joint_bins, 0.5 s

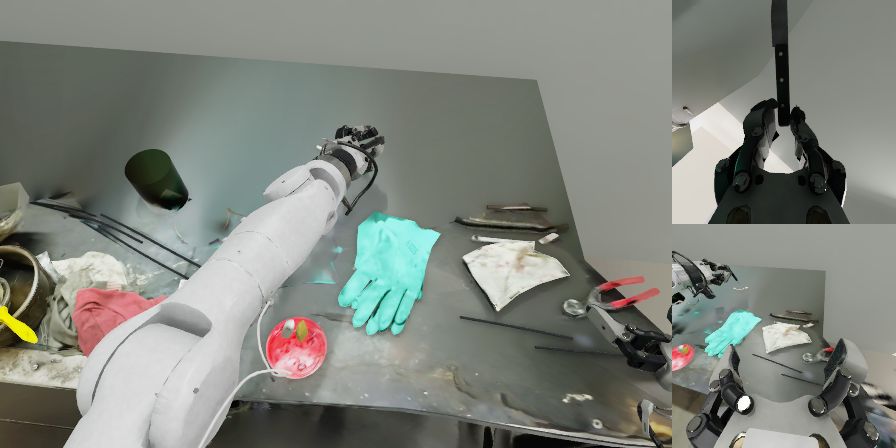R joints -81 -44 120 -130 -25 2 63, 459 -347 241, 92 26 -28, 26 -96 -5, 120. L joints 161 102 -100 -34 142 -1 -10, 779 13 157, 88 -36 -29, 46 62 64, 16. Camera 237 15 738, 50 6 -86, 11 -99 0

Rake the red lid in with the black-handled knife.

128 128 128 128 128 128 128 255 146 133 135 138 134 114 127 0
